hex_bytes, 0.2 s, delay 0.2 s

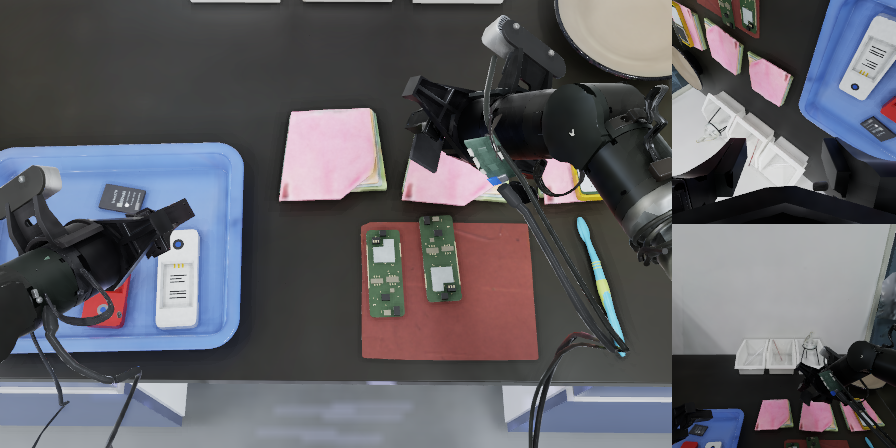R 98 657 367, -43 81 40, -80 -55 25, 33. L -186 651 261, 41 67 63, -79 60 -13, 65. Camera 854, -1 93 38, 100 1 0

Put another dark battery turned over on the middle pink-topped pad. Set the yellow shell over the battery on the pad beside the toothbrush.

76E73492093B79E6B6FFF86195A8486E4809961371
